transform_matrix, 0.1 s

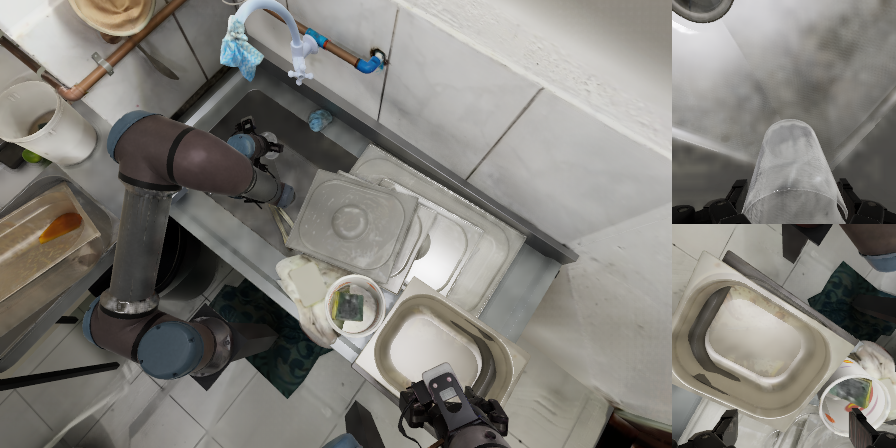R 279 -166 343, 23 15 -96, -54 84 0, 88. L 618 644 -158, 46 26 -85, -45 89 3, 74. Camera 251 37 998, 23 18 -96, 61 -79 0
right matrix: -0.809 -0.541 0.232 0.279 -0.519 0.841 0.151 -0.166 -0.277 0.001 -0.961 0.343; gripper: 0.088
left matrix: -0.764 -0.450 0.463 0.618 -0.370 0.893 0.257 0.644 -0.529 0.025 -0.848 -0.158; gripper: 0.074

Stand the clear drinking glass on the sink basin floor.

right matrix: -0.809 -0.541 0.231 0.279 -0.520 0.841 0.150 -0.166 -0.276 0.001 -0.961 0.343
left matrix: -0.763 -0.451 0.464 0.618 -0.370 0.892 0.258 0.644 -0.530 0.025 -0.848 -0.161; gripper: 0.033
